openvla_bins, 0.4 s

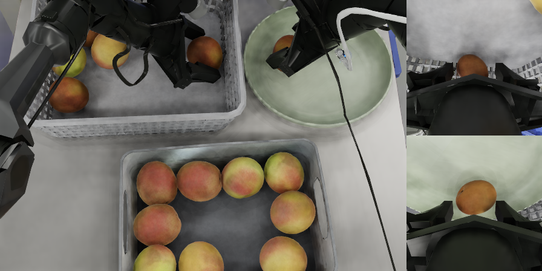R 127 -135 839, -42 12 90, -58 72 -37, 59. L -1 -123 856, 68 18 71, -28 -83 48, 70. Camera 726, -2 -47 -88

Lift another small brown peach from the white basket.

128 129 128 128 128 128 182 128 129 128 128 128 129 161
